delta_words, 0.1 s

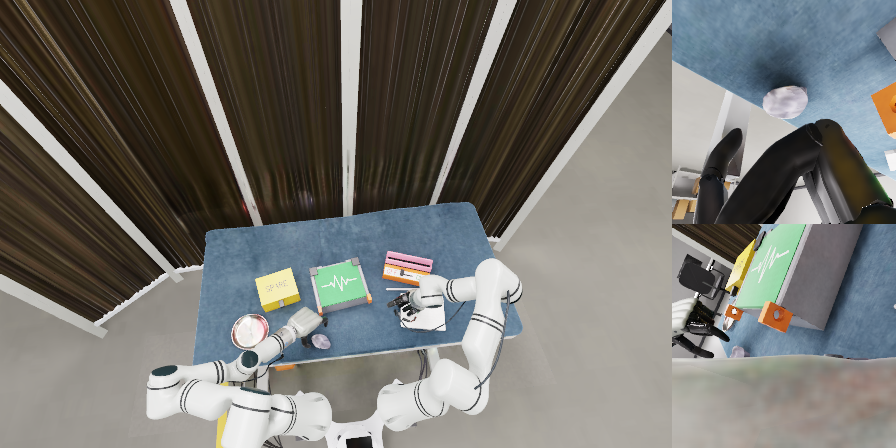R 159 1219 454, -91 38 16, 41 78 47, 24, tips -17 97 108, -35 118 134, -30 86 77, -42 86 60, -61 80 54. L -100 1227 350, 40 86 -32, 63 0 78, 80, tips 15 79 129, 33 146 144, 31 83 84, 45 84 68, 61 80 58. Camera 1296, -2 83 55, 100 3 0

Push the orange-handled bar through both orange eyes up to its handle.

R right 25 down 1 away 7 tipaway 3 ccw 4 tipright 5 open 10t500500501m500500500 L right 12 down 17 near 10 tipaway 0 open 6t500500500i500500500l500500500
